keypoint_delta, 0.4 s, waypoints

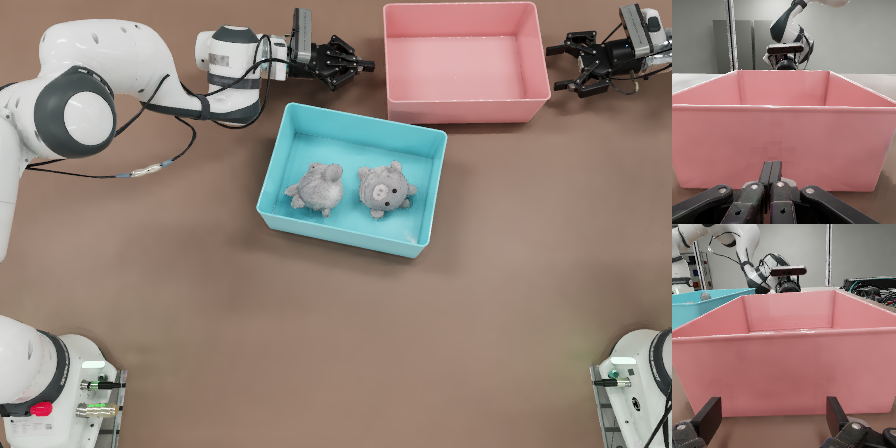R 448 994 714, -97 22 -4, -3 5 100, 86. L 60 992 719, 98 18 1, 1 0 -100, 1. Camera 1040, -1 94 34, 100 1 0

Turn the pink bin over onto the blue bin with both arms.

R475503509495493503500483513 L516500500499500505499500496
